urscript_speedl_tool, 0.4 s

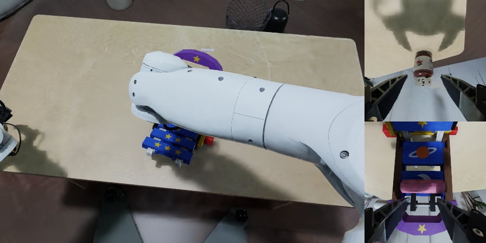R 25 555 375, 23 77 59, -93 0 36, 57. L -539 662 286, -58 70 41, -58 0 -81, 72. Camera 745, 0 91 41, 100 0 0

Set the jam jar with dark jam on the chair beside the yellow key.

speedl(in_tool([0.027, -0.065, -0.100, 0.00, 0.00, 0.00]), a=5) # right
rq_move(70) # right
speedl(in_tool([0.002, -0.011, 0.080, 0.01, -0.03, 0.00]), a=5) # left
rq_move(17) # left
